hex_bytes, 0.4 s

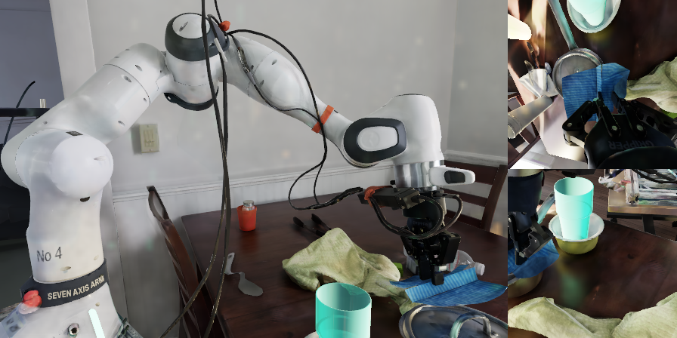R 324 334 554, 6 97 -24, -21 25 95, 28. Camera 475, -1 20 98, 100 4 0

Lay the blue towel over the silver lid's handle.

7FB8A38DF7F48007FCFFF
